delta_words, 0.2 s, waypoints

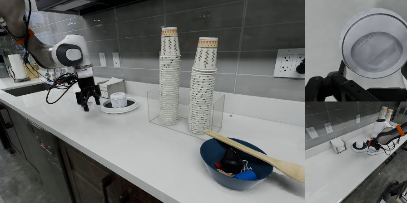R -323 288 750, 4 100 -1, 31 0 95, 85. Camera 358, -2 34 94, 100 5 0

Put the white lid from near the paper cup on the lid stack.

R right 29 up 12 away 42 tipnear 1 cw 9 tipleft 2 close 2
